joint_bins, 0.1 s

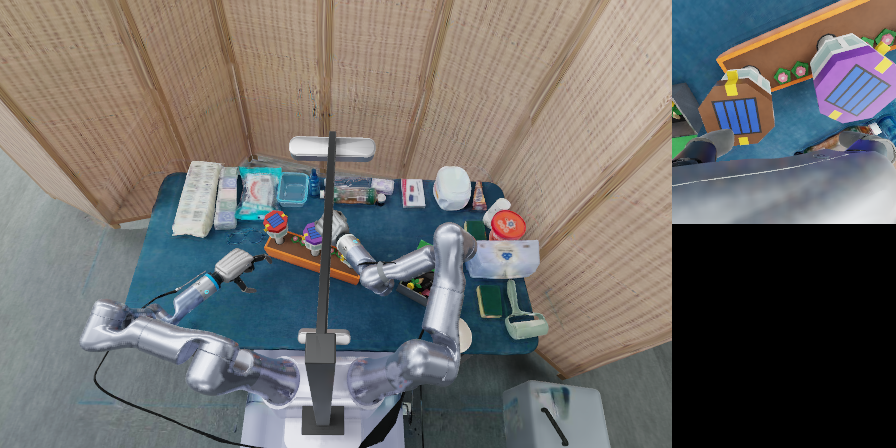R joints 88 -66 24 -123 6 64 260, 432 -27 253, 22 -17 -96, 64 77 1, 90, tips -17 77 139, -21 155 133, -28 82 85, -45 82 78, -63 85 72. L joints -18 -61 -10 -94 113 62 -21, 320 206 172, -10 -69 -71, 84 -44 31, 88, tips 0 72 140, 10 152 148, 16 84 79, 34 89 74, 51 88 66. Camera -188 -7 1331, 52 -1 -85, 2 -100 3

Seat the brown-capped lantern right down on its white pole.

123 135 130 126 130 119 129 236 128 128 128 128 128 128 128 128 128 128 128 128 128 128 128 128 128 128 128 128 128 128 233 128 128 128 128 128 128 128 128 128 128 128 128 128 128 128
